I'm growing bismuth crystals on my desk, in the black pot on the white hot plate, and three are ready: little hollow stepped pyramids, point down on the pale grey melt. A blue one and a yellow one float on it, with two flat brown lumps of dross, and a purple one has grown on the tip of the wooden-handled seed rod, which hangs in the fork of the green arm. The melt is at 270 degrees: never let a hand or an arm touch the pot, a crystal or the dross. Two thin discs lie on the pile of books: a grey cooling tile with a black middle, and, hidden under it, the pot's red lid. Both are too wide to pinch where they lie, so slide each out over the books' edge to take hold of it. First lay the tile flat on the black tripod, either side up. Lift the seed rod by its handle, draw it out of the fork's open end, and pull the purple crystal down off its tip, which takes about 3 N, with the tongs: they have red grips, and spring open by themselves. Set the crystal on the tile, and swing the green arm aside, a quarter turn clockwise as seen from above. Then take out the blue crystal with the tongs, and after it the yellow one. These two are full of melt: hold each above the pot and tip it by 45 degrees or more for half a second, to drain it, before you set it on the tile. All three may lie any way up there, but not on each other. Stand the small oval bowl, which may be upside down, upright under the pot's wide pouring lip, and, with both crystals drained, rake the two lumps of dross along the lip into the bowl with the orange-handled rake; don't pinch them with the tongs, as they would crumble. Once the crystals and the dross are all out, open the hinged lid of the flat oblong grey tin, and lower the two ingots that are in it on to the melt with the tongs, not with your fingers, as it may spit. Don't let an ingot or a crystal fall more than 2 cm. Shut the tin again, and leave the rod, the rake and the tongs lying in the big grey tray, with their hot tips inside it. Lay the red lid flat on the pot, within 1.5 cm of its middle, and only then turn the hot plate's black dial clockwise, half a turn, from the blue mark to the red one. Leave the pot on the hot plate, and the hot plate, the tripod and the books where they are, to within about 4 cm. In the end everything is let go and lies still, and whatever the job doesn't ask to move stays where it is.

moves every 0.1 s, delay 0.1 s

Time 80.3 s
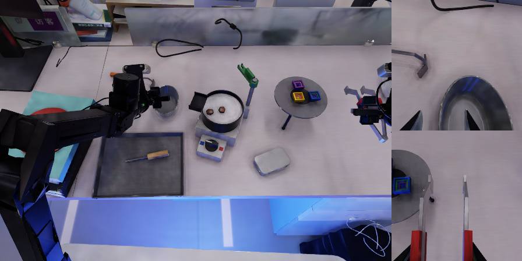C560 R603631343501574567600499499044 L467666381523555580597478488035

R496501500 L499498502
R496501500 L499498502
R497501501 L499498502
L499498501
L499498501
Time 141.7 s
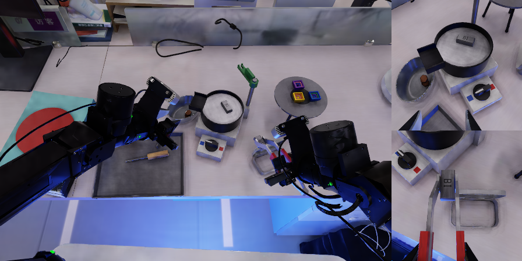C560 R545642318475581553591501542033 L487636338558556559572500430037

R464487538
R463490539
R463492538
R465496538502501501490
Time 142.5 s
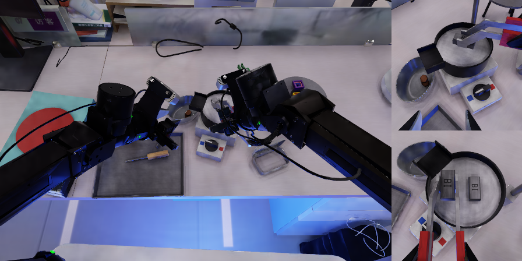C560 R521642343474581553591502542033 L487636338558556559572500430037

R500515504
R501511503
R501510503
R502511503
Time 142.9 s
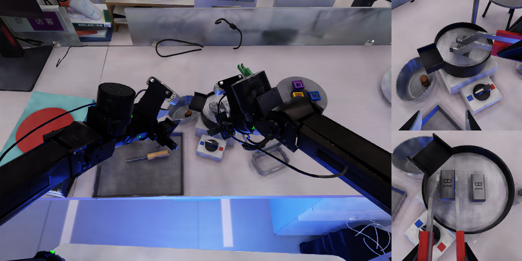C560 R521647343474581553591502542033 L487636338558556559572500430037

R502510503
R501506503
R501502502
R501501502501502499514
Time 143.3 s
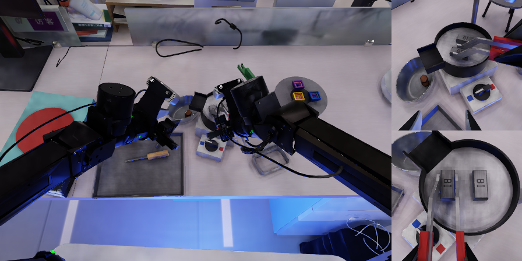C560 R520649343474581553591502542034 L487636338558556559572500430037

R502501502501502499506
R502501502
R502501501
R502501501
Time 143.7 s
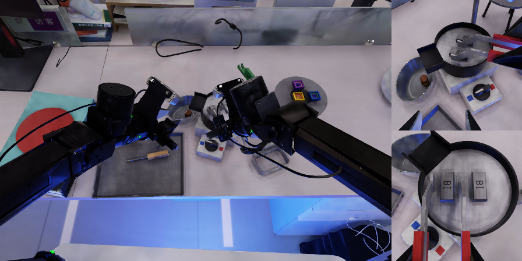C560 R520649344474580554591501541040 L487636338558556559572500430037

R502501501
R502501501
R502501501
R502501501
R502501500
hold
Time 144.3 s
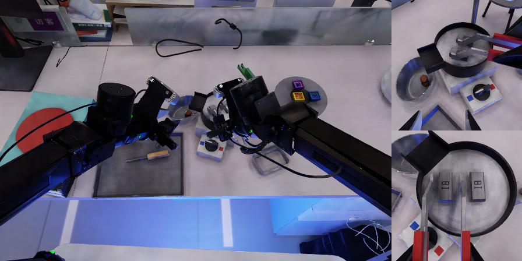C560 R521649344475580554591501540040 L487636338558556559572500430037

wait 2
R501491499
R501480499
R507470498
R514467497500501500500
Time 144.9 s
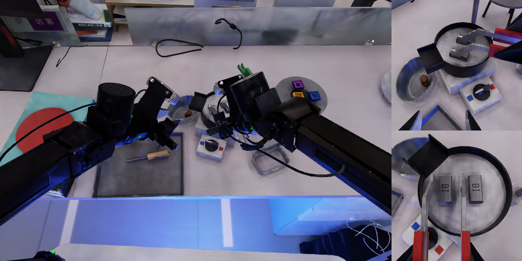C560 R522642344475580555592501540040 L487636338558556559572500430037

R535478497500504500500 L510503501500499500495
R552489497500506500500 L521506502500498500495
R564495498500508500500 L539510504500496499492
R564495499500507500500 L549510507501494499494
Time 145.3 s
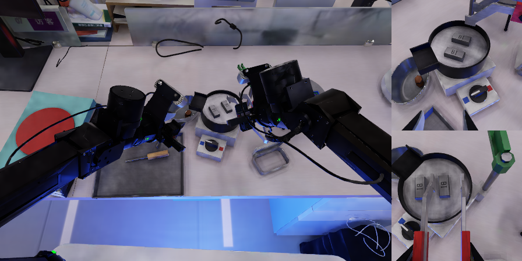C560 R542636344481579559596501529040 L498640338556557560573500431029

R564494500501507500500 L558512508502493498490
R563495500501507500500 L561512509502492498493
R563496501501508500500 L564512509501491498489
R563496502501508500500 L564512509501491498492
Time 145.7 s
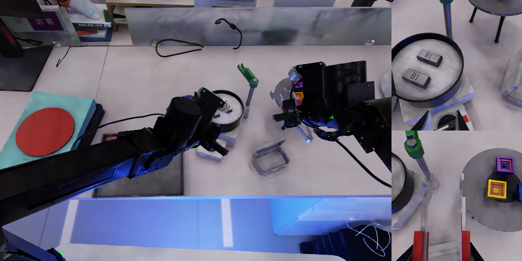C560 R565634344488578562598501518040 L519646339553557563577501436018

R563496502501508500500 L563514509501491498491
R562496501501507501500 L563515508501491498494
R553496500501506501500 L557514507501492498495
R545495501502505501500 L551514506501492499500
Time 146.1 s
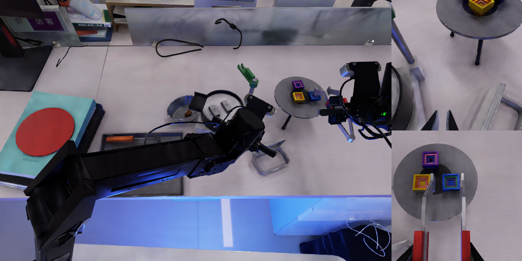C560 R592632344498576565600501503040 L547654341548555569582500443003

R530497501 L533518504500494500496
R520498501501501501500 L519523500500496500500
R507499501 L507523498500497500500
L504519497
